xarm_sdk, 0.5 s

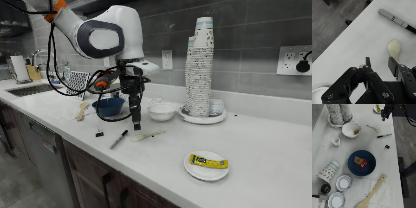R 494 -201 94, 2 2 -100, 68 73 3, 41. Camera 136 -576 337, 74 59 -32, 61 -79 -5
arm.set_servo_cartesian([493.7, -201.0, 93.9, 178.4, 0.3, 137.1])
arm.set_gripper_position(393)

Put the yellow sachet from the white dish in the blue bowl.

arm.set_servo_cartesian([506.3, -281.2, 90.5, 178.3, 0.2, 125.8])
arm.set_gripper_position(388)
